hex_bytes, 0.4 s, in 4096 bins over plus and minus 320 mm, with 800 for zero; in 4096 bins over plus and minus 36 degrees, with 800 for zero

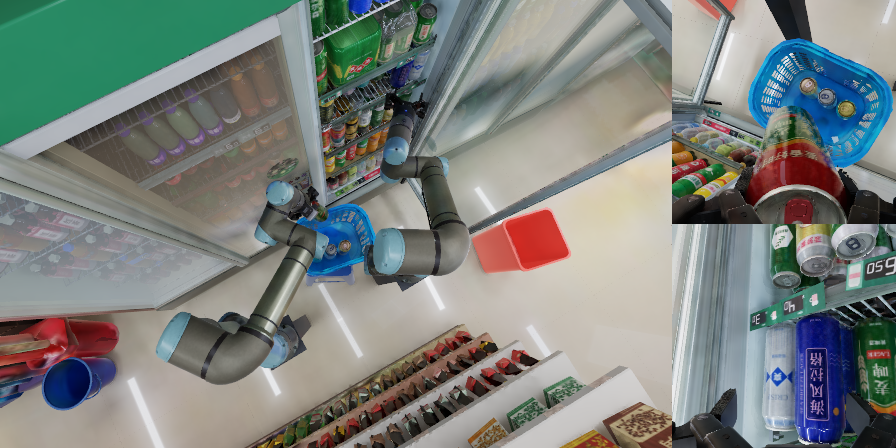R 258 1077 705, 24 34 91, -97 0 26, 87. L -104 1258 333, 22 97 12, -64 23 -74, 66. Camera 2397, 0 98 21, 100 0 0

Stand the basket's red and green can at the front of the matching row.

8008008008008008000008027C26B085483E610B64
